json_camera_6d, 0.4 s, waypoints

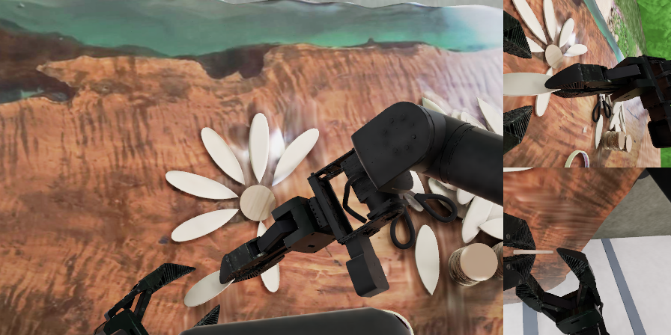R -35 152 1081, -76 53 38, -54 -17 -82, 4. L -65 170 1088, 71 -44 54, 55 83 -5, 60. Camera 1187, 0 -16 -99
{"right": {"position": [-0.035, 0.152, 1.081], "rotation": [0.372, 0.829, -0.419, -0.540, -0.174, -0.823], "gripper": 0.004}, "left": {"position": [-0.065, 0.170, 1.088], "rotation": [0.433, -0.332, -0.838, 0.551, 0.833, -0.045], "gripper": 0.060}}

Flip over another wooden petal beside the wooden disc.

{"right": {"position": [-0.036, 0.148, 1.081], "rotation": [0.551, 0.833, -0.052, -0.349, 0.173, -0.921], "gripper": 0.000}, "left": {"position": [-0.065, 0.170, 1.089], "rotation": [0.433, -0.332, -0.838, 0.552, 0.833, -0.045], "gripper": 0.060}}
